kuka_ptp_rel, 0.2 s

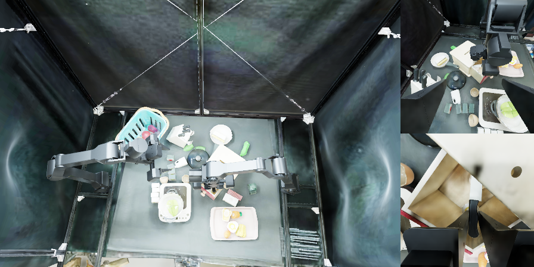R joints 16 115 91 -68 -2 88, -10 -86 82, -3 -4 -100, 5 -100 3, 12. L joints 1 69 75 -44 1 0, 53 109 290, 11 -78 -62, -99 -14 1, 86. Camera -291 -43 1340, 40 2 -92, 1 -100 -1

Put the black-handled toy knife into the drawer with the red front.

R: PTP_REL {A1 0.65, A2 0.67, A3 -0.79, A4 1.00, A5 1.78, A6 0.56}
R: GRIP(0.0)
